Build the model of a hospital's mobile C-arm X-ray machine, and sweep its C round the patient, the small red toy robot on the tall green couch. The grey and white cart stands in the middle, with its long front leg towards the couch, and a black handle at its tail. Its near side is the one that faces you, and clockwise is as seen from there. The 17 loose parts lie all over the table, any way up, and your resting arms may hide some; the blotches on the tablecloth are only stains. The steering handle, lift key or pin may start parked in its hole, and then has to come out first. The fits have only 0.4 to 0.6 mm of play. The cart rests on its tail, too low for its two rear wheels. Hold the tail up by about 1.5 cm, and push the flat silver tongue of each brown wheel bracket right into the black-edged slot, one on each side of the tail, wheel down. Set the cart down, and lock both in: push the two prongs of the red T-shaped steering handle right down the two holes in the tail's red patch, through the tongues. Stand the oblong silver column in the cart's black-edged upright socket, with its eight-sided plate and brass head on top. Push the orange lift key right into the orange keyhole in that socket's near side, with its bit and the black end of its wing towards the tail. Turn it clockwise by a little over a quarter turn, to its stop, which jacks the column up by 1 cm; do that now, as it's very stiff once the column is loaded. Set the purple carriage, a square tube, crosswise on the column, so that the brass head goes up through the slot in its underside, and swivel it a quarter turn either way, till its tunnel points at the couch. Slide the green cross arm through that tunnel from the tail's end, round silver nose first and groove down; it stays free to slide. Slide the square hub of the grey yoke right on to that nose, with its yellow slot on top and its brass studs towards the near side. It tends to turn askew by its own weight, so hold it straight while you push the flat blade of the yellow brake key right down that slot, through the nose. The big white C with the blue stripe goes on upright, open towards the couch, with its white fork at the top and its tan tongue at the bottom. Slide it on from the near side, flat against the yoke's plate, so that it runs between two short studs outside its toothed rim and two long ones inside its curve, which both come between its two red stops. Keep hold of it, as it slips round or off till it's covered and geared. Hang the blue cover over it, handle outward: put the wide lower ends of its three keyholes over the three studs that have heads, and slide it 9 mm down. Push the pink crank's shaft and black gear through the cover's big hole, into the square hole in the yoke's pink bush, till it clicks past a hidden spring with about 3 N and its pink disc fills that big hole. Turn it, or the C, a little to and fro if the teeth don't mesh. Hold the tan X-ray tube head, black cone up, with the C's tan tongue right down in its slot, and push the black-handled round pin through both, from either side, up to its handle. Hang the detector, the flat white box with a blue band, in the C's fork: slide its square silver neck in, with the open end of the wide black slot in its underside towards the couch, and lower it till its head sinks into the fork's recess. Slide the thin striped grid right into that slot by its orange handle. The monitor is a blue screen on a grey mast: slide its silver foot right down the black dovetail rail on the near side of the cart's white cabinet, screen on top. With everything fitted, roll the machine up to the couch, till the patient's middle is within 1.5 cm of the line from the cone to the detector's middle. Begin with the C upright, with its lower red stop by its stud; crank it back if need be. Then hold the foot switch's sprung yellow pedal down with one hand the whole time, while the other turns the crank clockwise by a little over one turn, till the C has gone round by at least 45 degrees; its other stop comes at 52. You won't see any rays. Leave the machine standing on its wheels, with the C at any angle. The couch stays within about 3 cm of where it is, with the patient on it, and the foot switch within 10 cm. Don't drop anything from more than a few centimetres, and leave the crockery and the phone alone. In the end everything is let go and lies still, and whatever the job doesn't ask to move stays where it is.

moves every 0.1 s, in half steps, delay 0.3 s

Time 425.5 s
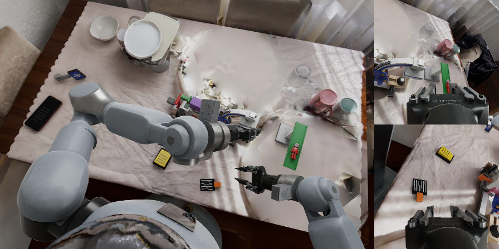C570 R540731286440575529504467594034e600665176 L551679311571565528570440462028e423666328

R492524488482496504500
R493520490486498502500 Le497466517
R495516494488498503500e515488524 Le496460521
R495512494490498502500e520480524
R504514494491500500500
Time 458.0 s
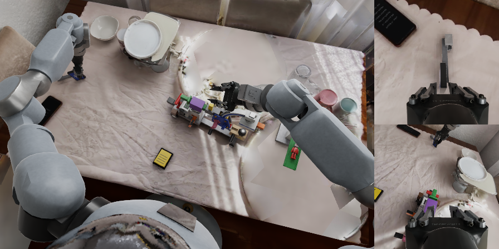C570 R515691349443570543524464590032e608634242 L371749402470595496481499598026e382651318

L499502498501500502474
L500502500501500502474e500510496
L500502500500502500483
L502502499499500498483
L499500498500500500483
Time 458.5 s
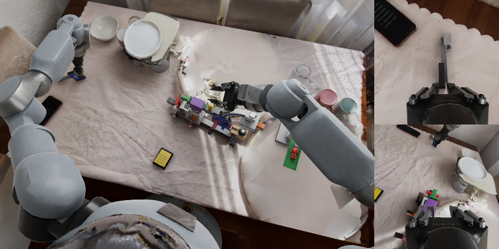C570 R515691349443570543524464590032e608634242 L370750402469595496481498598018e382652318

hold
hold
hold
hold
L500502500500500500514
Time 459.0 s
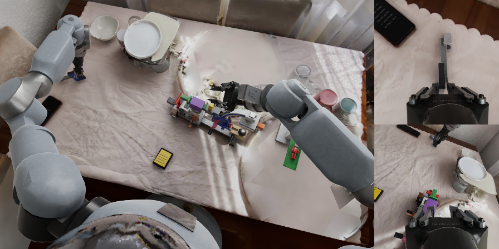C570 R515691349443570543524464590032e608634242 L371750402469595496482498598018e382653318

L500502500500500500509
L500500500500500500507
hold
hold
hold
L502496499
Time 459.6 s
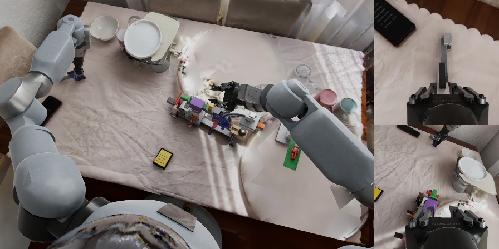C570 R515691349443570543524464590032e608634242 L371750402469595496482498598026e382652318

L503492501
L507478501
L512466501
L516448506
L520440506
L524434509
L525436506
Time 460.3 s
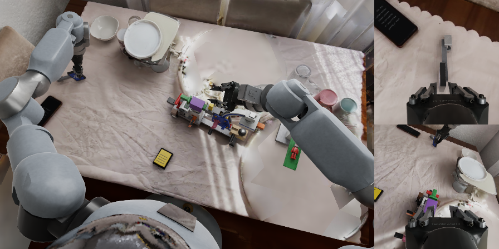C570 R515691349443570543524464590032e608634242 L372745402469595495481499598026e381650318

L518454505
L508470503
L504486500
L503494501
hold
